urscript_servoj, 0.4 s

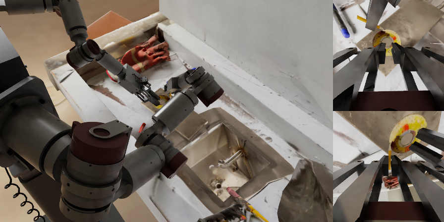R joints 149 -95 -73 -43 20 82 131, 515 -28 52, 18 58 -79, -87 48 15, 5. L joints 7 90 25 -85 -40 56 -92, 443 -22 37, 51 -34 -79, -58 -81 -3, 13. Camera -30 -725 957, 39 52 -76, 80 -60 0
servoj([2.6007, -1.6629, -1.2780, -0.7437, 0.3577, 1.4238, 2.2903]) # right
rq_move(239) # right
servoj([0.1196, 1.5791, 0.4375, -1.4763, -0.6911, 0.9698, -1.6121]) # left
rq_move(214) # left

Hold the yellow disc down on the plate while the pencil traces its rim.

servoj([2.5905, -1.6614, -1.2852, -0.7714, 0.3531, 1.4447, 2.2937]) # right
rq_move(255) # right
servoj([0.1161, 1.5814, 0.4345, -1.4693, -0.7178, 0.9658, -1.6003]) # left
rq_move(219) # left
